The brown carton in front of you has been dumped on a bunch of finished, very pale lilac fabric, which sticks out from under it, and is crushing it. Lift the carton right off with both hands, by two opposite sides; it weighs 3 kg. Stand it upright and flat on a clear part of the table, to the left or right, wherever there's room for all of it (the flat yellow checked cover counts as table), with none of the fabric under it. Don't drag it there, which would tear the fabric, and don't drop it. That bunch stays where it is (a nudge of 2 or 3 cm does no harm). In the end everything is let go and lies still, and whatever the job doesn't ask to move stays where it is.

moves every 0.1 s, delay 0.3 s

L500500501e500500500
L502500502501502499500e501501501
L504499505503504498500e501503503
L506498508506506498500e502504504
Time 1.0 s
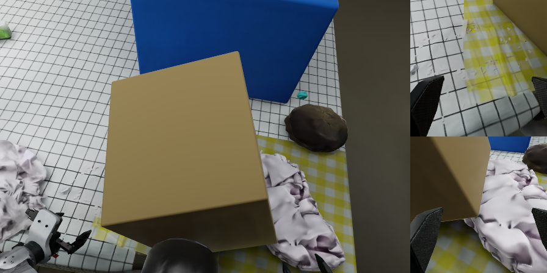C559 R575694283478525594597505522083e550698217 L439698304544558568587491451082e431693240

L507497511507507497500e503506505
L509497513509509497500e503507507
L511496515511510496500e504507508
L513494516513511495500e505508509
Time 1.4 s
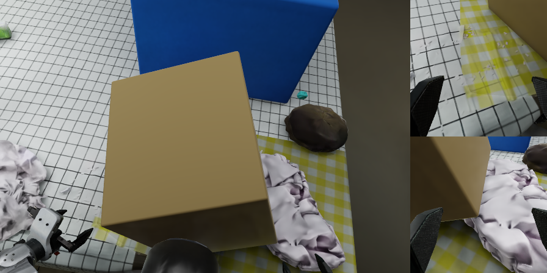C559 R575694283478525594597505522083e550698217 L441697307551552568583492445082e432695242

L515492518515511494500e505509510
L516490519517511493500e505509512
L517489519519511493500e506509513
L517486520521511492500e507509514
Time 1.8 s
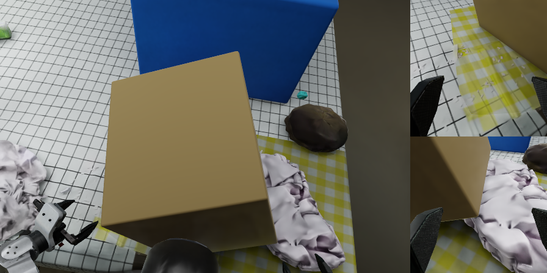C559 R575694283478525594597505522083e550698217 L444696312561540569576495435082e433697245

L517484519522510491500e507509515
L517483519523509491500e507509516
L517482517523508490500e508508516
L516480516524506490500e508508517
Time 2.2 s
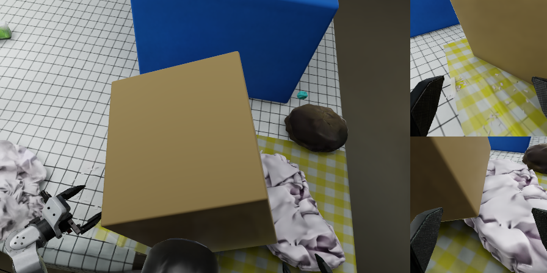C559 R575694283478525594597505522083e550698217 L450692320572517568568504427082e436701250

L515480514524505489500e509507517
L514479513523504489500e509506518
L513480511523502489500e509505518
L512481510522501490500e509505517
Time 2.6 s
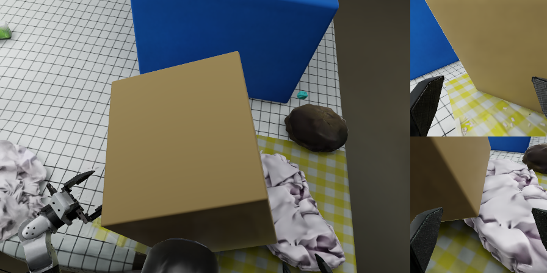C559 R575694283478525594597505522083e550698217 L456685327577486563564518425082e439704257

L510481508521500490500e509504516
L509482506519499490500e509503516
L508484505518498491500e509502514
L508485504516498492500e508502514
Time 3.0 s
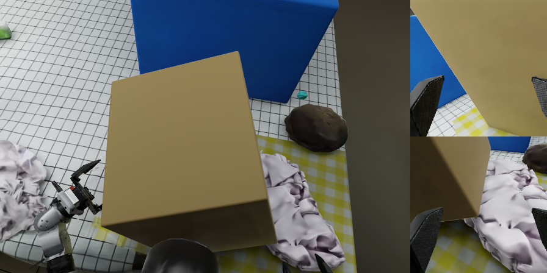C559 R575694283478525594597505522083e550698217 L459680331573463557567527431082e442705262

L508486503515498493500e508501514
L507488501513498493500e507501512
L506489501512499494500e506500511
L506491500510499495500e505500509
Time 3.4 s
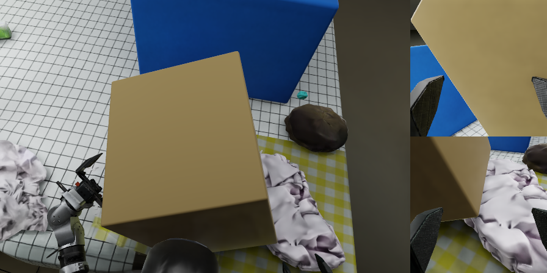C559 R575694283478525594597505522083e550698217 L461676333567447551572532439082e445706267

L505492500507499497500e504500507
L504493499505500498500e503500504
L504493499504501499500e502500504
L504494499503501499500
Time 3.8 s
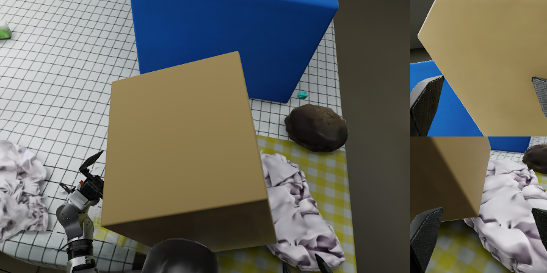C559 R575694283478525594597505522083e550698217 L462675333563439549575533443082e447706269

L504494498503501499500
L503494498503501499500
L503494498503502500500
L503495498
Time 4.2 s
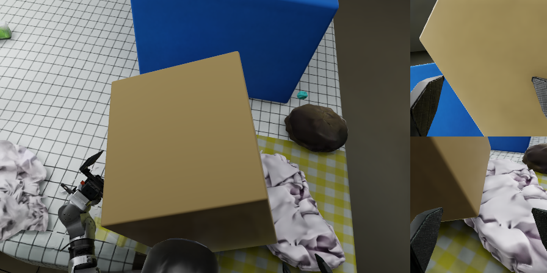C559 R575694283478525594597505522083e550698217 L462675333562439548576533444082e447706270

L502497499
L501498499
hold
hold
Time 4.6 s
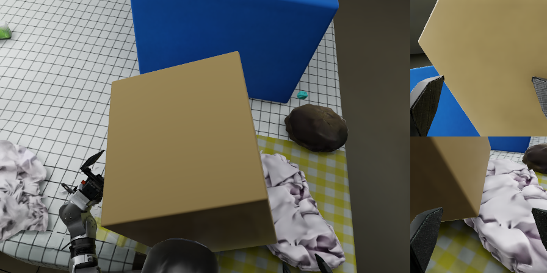C559 R575694283478525594597505522083e550698217 L463674333563437546575534444082e447706270

hold
R502492508503497499460
R503483516505495498460
R502472527509491496460
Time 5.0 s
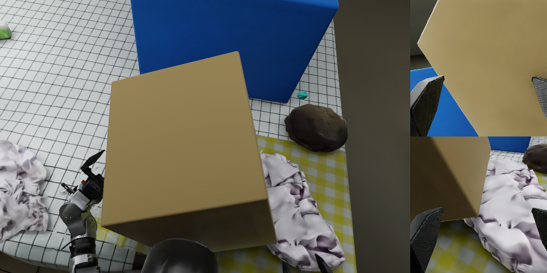C559 R575694283478525594597505522083e552698218 L463673333563437546575534443082e447706270

R500466533511488496474
R497462538513487496487
R495462540513486496500
R489463541513485496500
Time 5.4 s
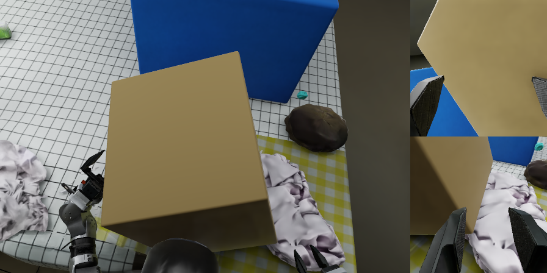C559 R576683293467516593594495534027e560697226 L463673333563437546575534443082e447706270

R486464542513485495500
R481466541513485494500
R478467542514485493500
R475469542513485493500
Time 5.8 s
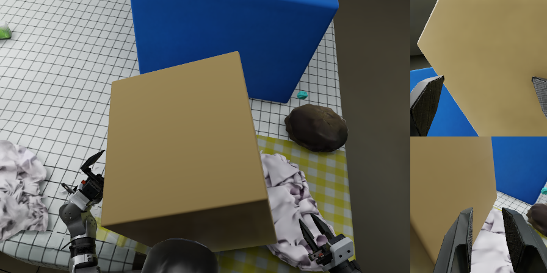C559 R573671306453504588587483547026e569695239 L463673333563437546575534443082e447706270

R472470542513486493500
R473475536511488493500
R474481531510489494500
R479485524508491495500
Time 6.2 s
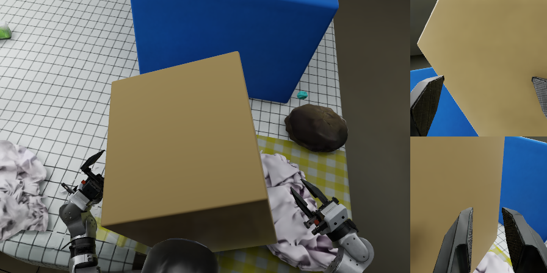C559 R564658321437492577575467558026e572690255 L463673333563437546575534443082e447706270

R480486521507492496500
R481487518506493496500
R482487516506494496500
R487491511505496497500
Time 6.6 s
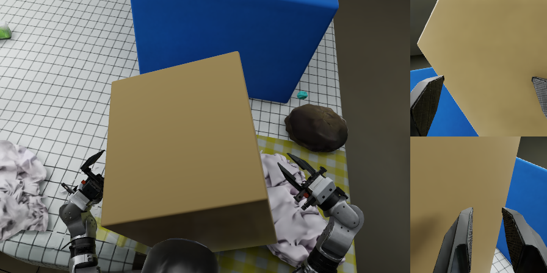C559 R556652331428489569566457562026e571685267 L463673333563437546575534443082e447706270

R489492509504496497500
R490490507505496498500e500490507
R490489506505497498500e500489507
R491489505504497499500
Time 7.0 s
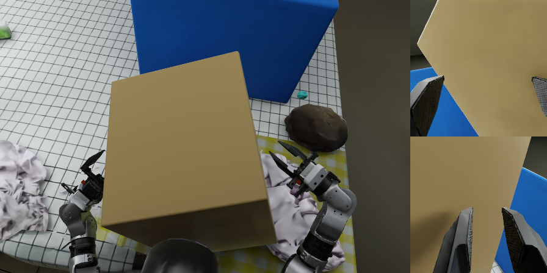C559 R552650335424488564561453563026e570682272 L463673333563437546575534443082e447706270

R491487504505497499500
R493489502504497500500
R493491501503497499500
R493491502504498499500
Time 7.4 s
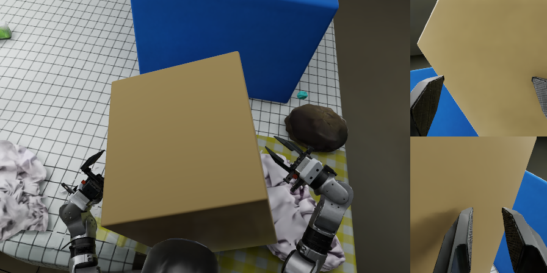C559 R550649338423488562559450563026e569679274 L463673333563437546575534443082e447706270

R492490503504498499500
R493490502504498499500
R494490501503498499500
R495492500503498499500
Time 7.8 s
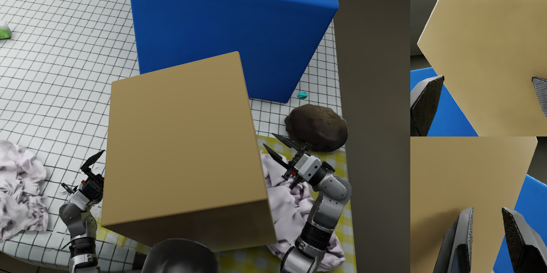C559 R548648339421487561557449564026e569679275 L463673333563437546575534443082e447706270

R496492499503499499500
R496492499503499499500
R496491498503499499500
R497493499
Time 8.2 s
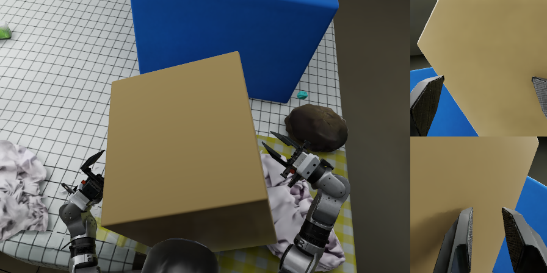C559 R548648340421487560557448564026e568678276 L463673333563437546575534443082e447706270

R498496499
R499498500
hold
hold
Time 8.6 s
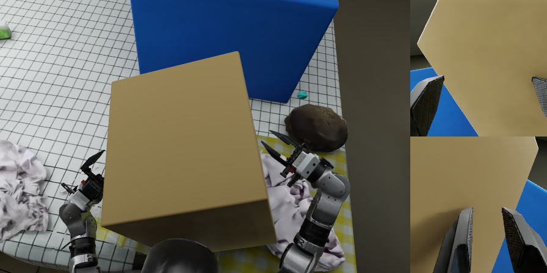C559 R547646339420487559556446563026e568677277 L463673333563437546575534443082e447706270

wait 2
R499500500 L502499501500500500460
R498500500 L505498501500500500460
R497501499 L507497501500500500460
R497502500 L509497500500500500476
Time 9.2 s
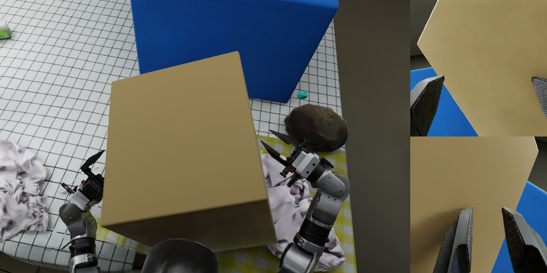C559 R547646339420486559556446563026e568677277 L463673333563437546575534444058e447706270

R497503500 L509498500499500500489
R497503500 L509499500
R497503500 L509499501
R497503500 L509498501
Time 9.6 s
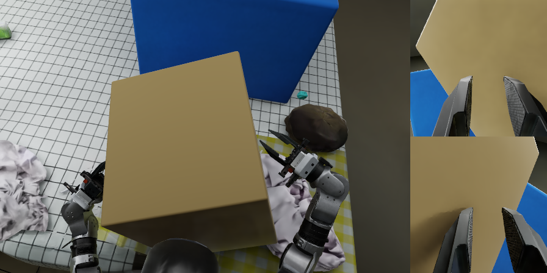C559 R546645339420486559556445563026e568678277 L465672333562437546576534444025e448706270

R497503500 L508498501
R496503500 L509498500
R496504499 L509499500
R495504499 L509499500
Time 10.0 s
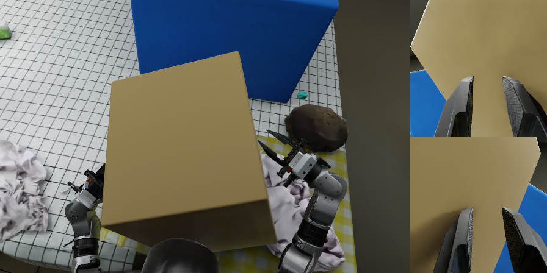C559 R545646339421486559556445562026e568678277 L467671333563437546576534444025e448707270

R490507498498496500500 L511499499501502501500
R485509497498494499500 L515498497502504502500
R482511496497492498500 L518497496503505504500
R478513495497491498500 L521496495503506504500
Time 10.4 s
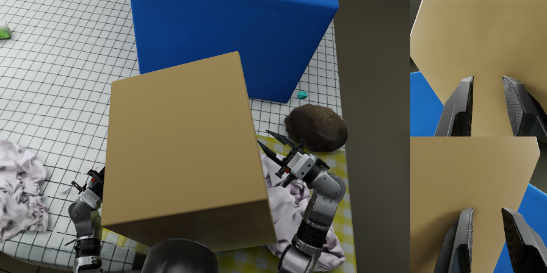C559 R545646339421486560557446562025e568679276 L469670333562437546576534445025e449707269

R474514494497489497500 L524494493504507505500
R470514492497487497500 L528492491506509506500
R465515489497485496500 L532491489507510507500
R463516487497483495500 L535490487509512508500
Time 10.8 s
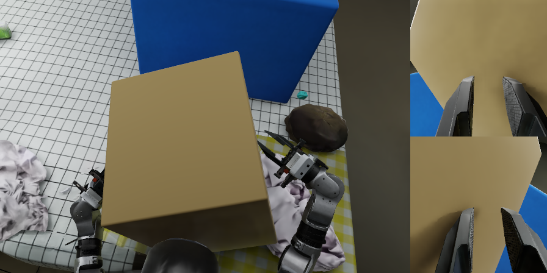C559 R544646339421485560557445561023e568679276 L470670334562437546576534445024e449707270

R459511484499481496500e495502504 L535485484511512508500
R453506480501477496500e494501506 L534481481514512507500
R451502476503475495500 L534477478516512506500
R452499474505475495500 L535473477517512506500
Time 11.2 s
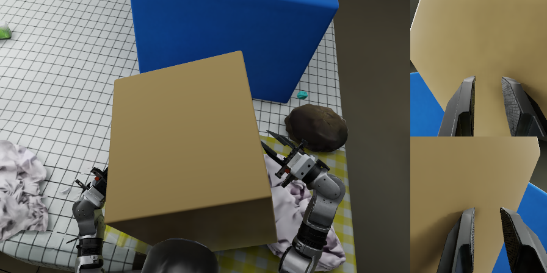C559 R546646340424485563560447560022e568679275 L472669334562437546576534444022e449707270

R447492472506472496500e490498512 L532469478516510505500
R447488468508471494500 L528469479515509505500
R450482466510473494500 L530462476516510505500
R453477469511476496500 L534458475517511506500
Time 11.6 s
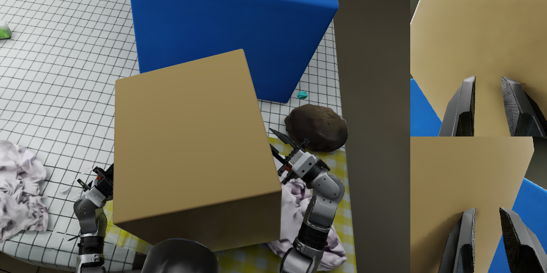C559 R546647341424485563561450561021e569679275 L472668333563436544575536444022e449707271

R458473473511479498500 L539457476515510506500
R461470475511481499500 L543454477513510506500
R464470476511482499500 L545451477512509506500
R467471476510482499500 L546449476512507506500
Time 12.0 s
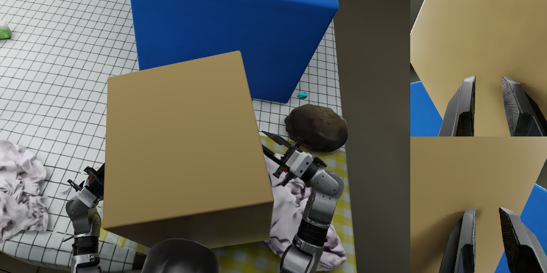C559 R542645339419486556554448566021e568677277 L468665332564435541574537444022e447706271

R469477478509483499500 L548453476512507505500
R471478479509483499500 L548451476512506505500
R472483480509485499500 L549453477512506504500
R472485480508485498500 L549454478513505504500
